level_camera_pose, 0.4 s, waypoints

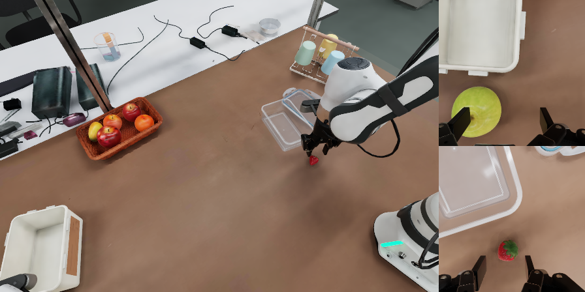R 339 711 444, 6 99 -9, 99 -5 10, 53. L -390 674 -23, -2 98 21, 94 -5 32, 88. Camera 773, -1 83 55, 100 1 0
R585678361506599491599495510053 L402669244498598521594495532088

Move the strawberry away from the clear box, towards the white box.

R586688360507599490599494510053 L391673236498598521595495532088
